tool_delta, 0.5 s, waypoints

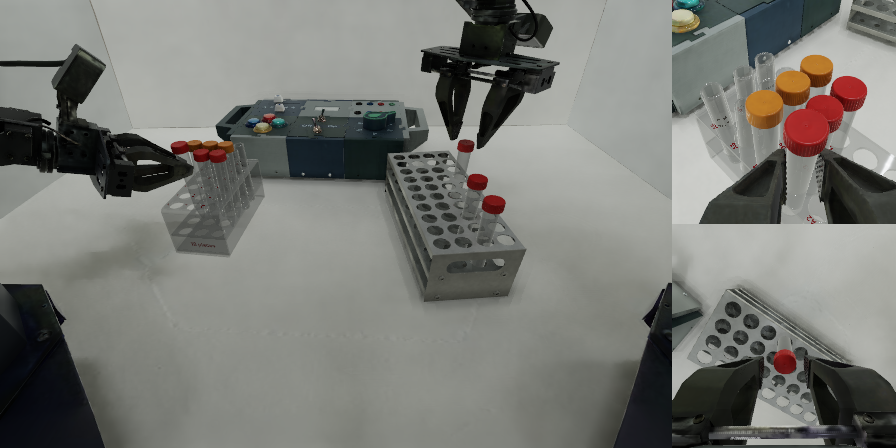R 169 180 433, 0 100 -2, 63 -1 -77, 33. L -212 208 413, 72 43 54, 61 -1 -79, 15. Camera 313, -1 60 80, 100 2 0

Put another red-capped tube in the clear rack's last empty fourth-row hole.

R500500509500500500498 L498496507501494502485
